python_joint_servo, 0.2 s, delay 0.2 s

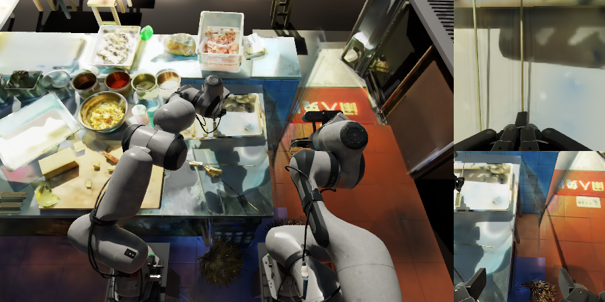R joints -1 -64 -9 -164 -7 128 -7, 350 -356 397, 48 0 -88, 4 -100 3, 89. L joints -24 58 0 -71 6 136 -32, 728 1 36, 16 1 -99, 6 -100 0, 2. Camera -184 -33 1255, 50 -2 -86, 0 -100 3
right.servo_j([-0.015, -1.119, -0.159, -2.857, -0.117, 2.236, -0.120])
right.gripper.move(0.089)
left.servo_j([-0.413, 1.008, -0.001, -1.233, 0.109, 2.380, -0.558])
left.gripper.move(0.002)

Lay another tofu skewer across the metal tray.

left.servo_j([-0.415, 1.026, 0.002, -1.215, 0.112, 2.394, -0.561])
left.gripper.move(0.017)
